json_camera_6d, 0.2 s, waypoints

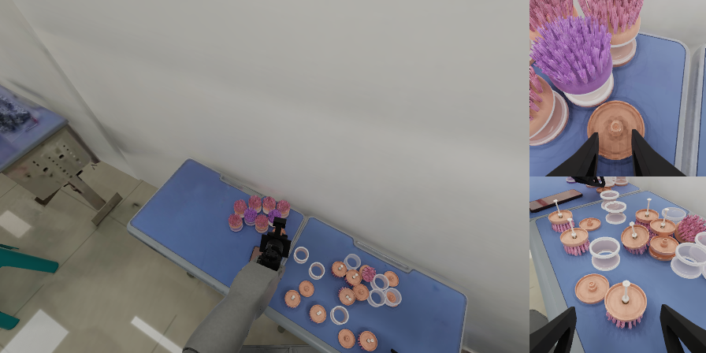R 335 512 725, -45 -47 76, 87 -39 28, 66. L 50 221 985, 17 -22 96, 97 19 -13, 26. Base. Camera 972, 0 -56 -83
{"right": {"position": [0.335, 0.512, 0.725], "rotation": [-0.168, -0.791, -0.589, 0.875, -0.395, 0.281], "gripper": 0.066}, "left": {"position": [0.050, 0.221, 0.985], "rotation": [0.158, -0.957, -0.245, 0.973, 0.194, -0.129], "gripper": 0.026}, "base": [0.000, 0.000, 0.000]}

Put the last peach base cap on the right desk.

{"right": {"position": [0.340, 0.501, 0.714], "rotation": [-0.173, -0.783, -0.597, 0.874, -0.401, 0.273], "gripper": 0.067}, "left": {"position": [0.051, 0.221, 0.988], "rotation": [0.158, -0.957, -0.245, 0.973, 0.194, -0.129], "gripper": 0.026}, "base": [0.000, 0.000, -0.001]}
